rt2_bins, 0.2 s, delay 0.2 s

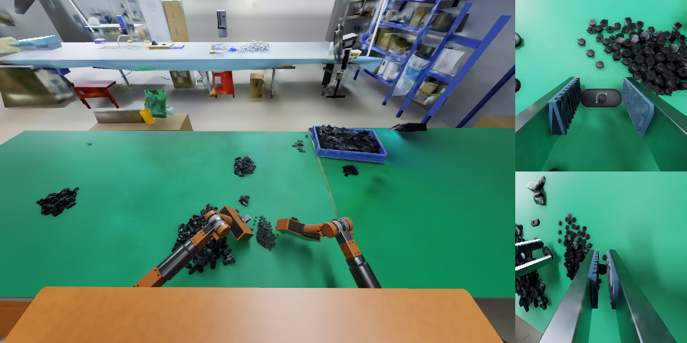R 422 -124 63, 39 37 -84, -10 -89 -44, 8. L 456 45 33, 31 -40 -87, -79 -61 0, 42. Base. Camera 60 -1 835, 69 0 -72, 0 -100 0

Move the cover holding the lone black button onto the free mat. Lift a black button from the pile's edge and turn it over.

0 129 129 129 138 131 124 245 126 126 127 128 128 114 140 128 128 128
